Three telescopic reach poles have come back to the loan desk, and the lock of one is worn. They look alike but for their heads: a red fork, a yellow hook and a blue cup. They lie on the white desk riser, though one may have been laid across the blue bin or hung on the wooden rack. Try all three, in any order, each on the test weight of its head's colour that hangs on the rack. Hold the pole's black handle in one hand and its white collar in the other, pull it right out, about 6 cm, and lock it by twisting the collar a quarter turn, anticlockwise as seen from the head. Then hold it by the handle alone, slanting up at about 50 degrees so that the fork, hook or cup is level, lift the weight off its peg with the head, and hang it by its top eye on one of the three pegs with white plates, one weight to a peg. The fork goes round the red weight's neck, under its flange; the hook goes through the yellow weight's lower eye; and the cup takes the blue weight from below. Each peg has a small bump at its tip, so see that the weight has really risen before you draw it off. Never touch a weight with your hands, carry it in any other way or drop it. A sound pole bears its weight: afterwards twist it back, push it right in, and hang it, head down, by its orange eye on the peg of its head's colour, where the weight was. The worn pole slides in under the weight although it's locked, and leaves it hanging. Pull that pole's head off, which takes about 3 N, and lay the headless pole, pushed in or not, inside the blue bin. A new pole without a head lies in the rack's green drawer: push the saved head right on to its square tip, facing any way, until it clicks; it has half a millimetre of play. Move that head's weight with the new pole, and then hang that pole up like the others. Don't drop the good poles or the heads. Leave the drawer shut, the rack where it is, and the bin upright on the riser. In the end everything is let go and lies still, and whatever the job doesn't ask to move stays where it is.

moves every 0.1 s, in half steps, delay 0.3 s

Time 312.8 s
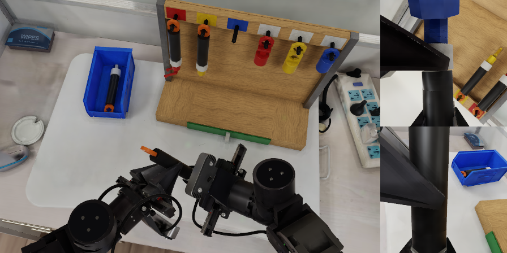C565 R491657298421542545542483589026 L487646301567516572436562546024

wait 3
R500500500500500500524
R500500500500500500524
R500502500500500500519
L496496501
L497496503
L497496503
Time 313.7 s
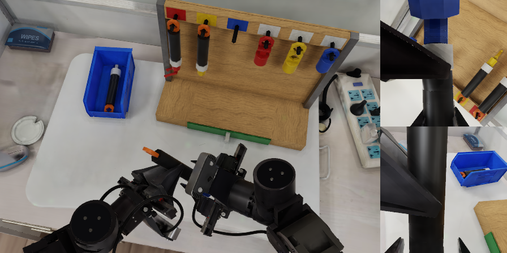C565 R491656298421541545542482589046 L488646300568516572436562546024

L497496503
R519494486498498498500 L502498508
R539484473 L505498513
R551474473500496500500 L520496535504496511490
R553470481 L532490553509492523490
R553476501501506506500 L536494564511490530490
